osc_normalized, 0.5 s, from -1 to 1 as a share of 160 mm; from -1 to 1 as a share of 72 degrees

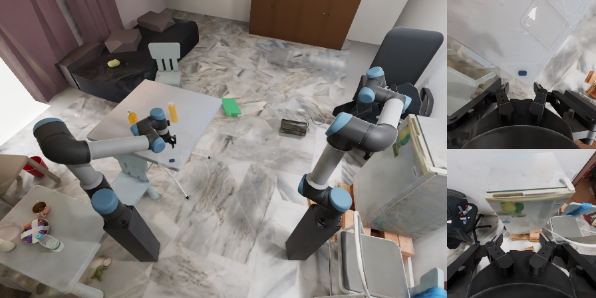R 474 -955 1107, -20 -54 -82, -94 34 0, 85. L 388 347 908, 0 0 -100, 19 -98 0, 59. Camera -540 0 2066, 62 -1 -79, -1 -100 0

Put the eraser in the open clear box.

[0.000, 0.000, 0.000, 0.000, 0.000, 0.000, -0.99, 0.001, 0.000, -0.005, 0.000, 0.000, 0.000, -0.40]
